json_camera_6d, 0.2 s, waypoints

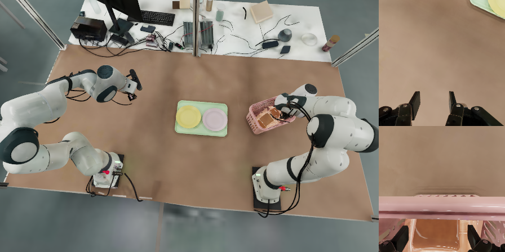R 628 -100 1301, -4 28 96, 35 90 -25, 88. L -357 -209 1165, 6 10 99, 44 89 -12, 46. Camera 1266, 1 -35 -94
{"right": {"position": [0.628, -0.100, 1.301], "rotation": [0.935, -0.330, 0.134, 0.354, 0.901, -0.249], "gripper": 0.088}, "left": {"position": [-0.357, -0.209, 1.165], "rotation": [0.897, -0.441, -0.012, 0.436, 0.891, -0.123], "gripper": 0.046}}

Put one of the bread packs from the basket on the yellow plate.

{"right": {"position": [0.622, -0.096, 1.306], "rotation": [0.933, -0.335, 0.135, 0.359, 0.901, -0.244], "gripper": 0.088}, "left": {"position": [-0.358, -0.208, 1.165], "rotation": [0.897, -0.442, -0.012, 0.437, 0.891, -0.120], "gripper": 0.046}}
